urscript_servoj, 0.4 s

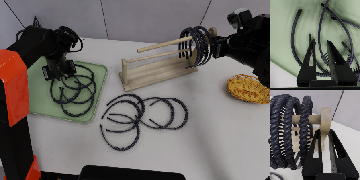R joints 8 109 -95 15 15 -8, 501 -218 215, 78 36 -51, 42 -91 0, 12. L joints -9 123 -108 69 17 -39, 383 320 59, 8 26 -96, 52 -83 -18, 17. Camera 67 -3 657, 44 5 -89, 11 -99 0
servoj([0.1350, 1.9094, -1.6540, 0.2566, 0.2535, -0.1397]) # right
rq_move(224) # right
servoj([-0.1651, 2.1462, -1.8862, 1.2026, 0.2908, -0.6797]) # left
rq_move(209) # left

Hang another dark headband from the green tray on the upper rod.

rq_move(255) # right
servoj([-0.1521, 2.1333, -1.7650, 1.0859, 0.2972, -0.6670]) # left
rq_move(208) # left
